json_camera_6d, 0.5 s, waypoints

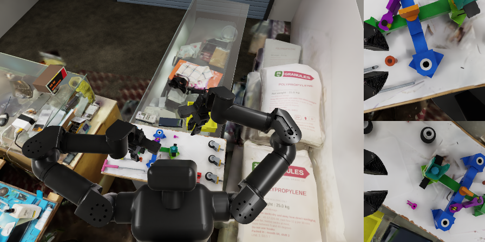R 52 52 1117, -26 61 75, -40 -78 49, 25. L -216 173 1091, -3 55 83, -42 75 -51, 34. Camera 1091, 3 -55 -84
{"right": {"position": [0.052, 0.052, 1.117], "rotation": [-0.879, 0.168, -0.446, -0.397, -0.776, 0.491], "gripper": 0.025}, "left": {"position": [-0.216, 0.173, 1.091], "rotation": [0.905, 0.371, -0.210, -0.425, 0.748, -0.510], "gripper": 0.034}}

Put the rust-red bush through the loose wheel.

{"right": {"position": [0.053, 0.051, 1.117], "rotation": [-0.880, 0.165, -0.446, -0.394, -0.777, 0.491], "gripper": 0.026}, "left": {"position": [-0.218, 0.192, 1.121], "rotation": [0.905, 0.371, -0.208, -0.424, 0.749, -0.508], "gripper": 0.036}}
